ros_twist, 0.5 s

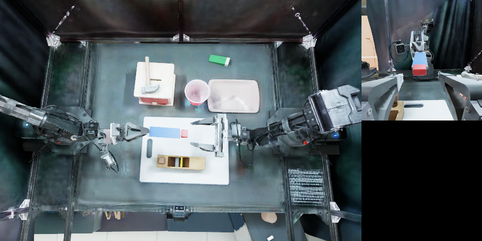R -39 -49 191, 3 98 17, 100 -3 -2, 54. L -40 108 222, 0 -99 -17, -1 -17 99, 5. Camera -176 -12 974, 23 1 -97, 1 -100 -1

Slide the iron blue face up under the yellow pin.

right_twist: {linear: {x: -0.001, y: 0.026, z: 0.004}, angular: {x: 0.00, y: 0.00, z: 0.00}}
right_gripper: {position: 0.054}
left_twist: {linear: {x: 0.000, y: 0.000, z: 0.000}, angular: {x: 0.00, y: 0.00, z: 0.00}}
left_gripper: {position: 0.000}
